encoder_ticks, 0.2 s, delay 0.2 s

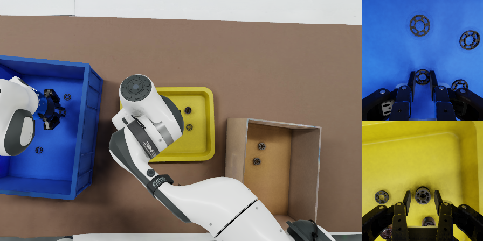R joints 46 44 -8 -72 14 108 -137, 504 88 23, -19 2 -98, 12 99 0, 43. L joints -5 11 -4 -125 1 137 -95, 554 398 18, 0 0 -100, 100 3 0, 24. Camera 457 2 862, 8 -4 -100, 0 -100 4
2574,2546,1961,1233,2208,3278,492,43,1992,2171,2004,620,2059,3610,970,24

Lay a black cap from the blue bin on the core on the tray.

2568,2433,1955,1140,2196,3256,486,43,1990,2080,2001,648,2050,3491,977,0
